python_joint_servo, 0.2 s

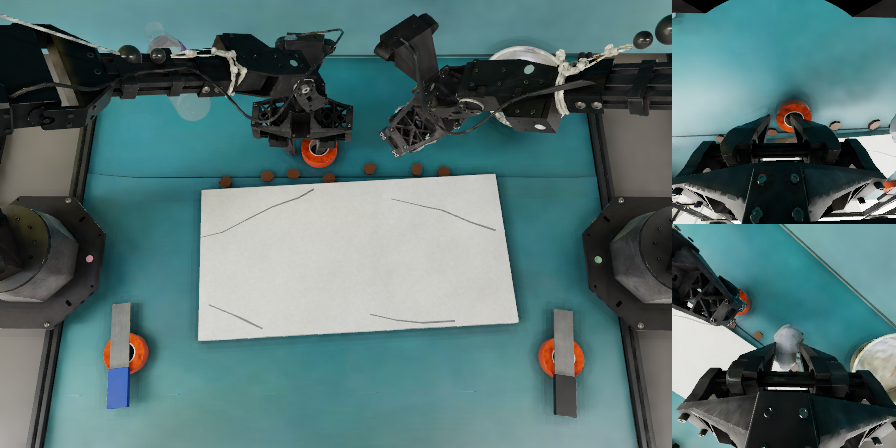R joints -25 8 27 -13 36 34, 206 -107 82, 27 22 -94, 63 -78 0, 35. L joints 27 30 4 -1 57 -60, 200 63 20, -1 0 -100, -4 -100 0, 34. Camera -172 3 792, 29 1 -96, 0 -100 -1
right.servo_j([-0.442, 0.147, 0.476, -0.221, 0.637, 0.588])
right.gripper.move(0.035)
left.servo_j([0.475, 0.520, 0.062, -0.011, 0.987, -1.046])
left.gripper.move(0.034)

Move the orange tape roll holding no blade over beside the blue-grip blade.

right.gripper.move(0.000)
left.servo_j([0.474, 0.519, 0.066, -0.013, 0.981, -1.039])
left.gripper.move(0.000)
